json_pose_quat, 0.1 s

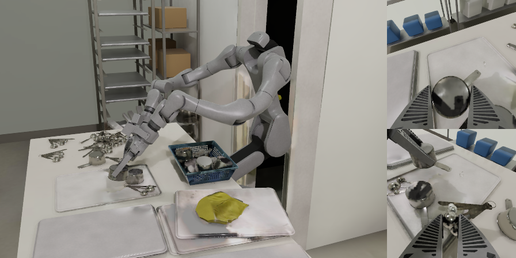R 684 -8 68, 54 41 -74, 68 -73 9, 35. L 775 204 110, 66 -7 -75, -29 -94 -16, 90. Camera 969 1687 830, -32 -88 -34, -94 34 0
{"right": {"position": [0.684, -0.008, 0.068], "rotation": [0.093, -0.861, -0.357, -0.350], "gripper": 0.035}, "left": {"position": [0.775, 0.204, 0.110], "rotation": [0.024, -0.920, 0.168, -0.352], "gripper": 0.090}}

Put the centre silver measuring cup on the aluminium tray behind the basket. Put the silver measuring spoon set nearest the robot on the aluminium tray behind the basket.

{"right": {"position": [0.702, 0.011, 0.057], "rotation": [0.096, -0.855, -0.368, -0.353], "gripper": 0.000}, "left": {"position": [0.791, 0.207, 0.089], "rotation": [0.035, -0.924, 0.149, -0.351], "gripper": 0.050}}
